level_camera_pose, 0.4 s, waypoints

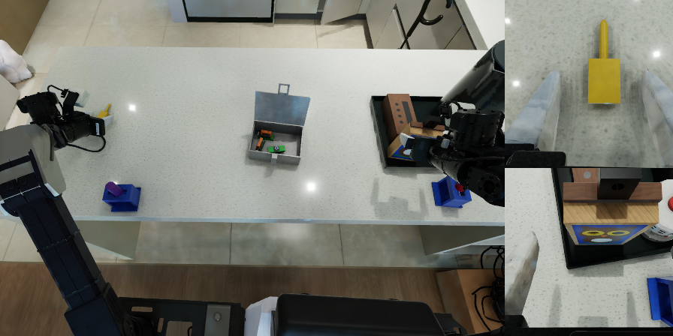R 396 552 332, 14 69 71, 98 -1 -19, 95. L -442 677 486, 18 64 75, 97 0 -24, 55. Camera 691, 0 90 43, 100 0 0
R599638333514569571598499481095 L390669372518564575597500476055

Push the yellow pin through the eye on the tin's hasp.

R592631332514566574598500482050 L391670373518564574597501476000
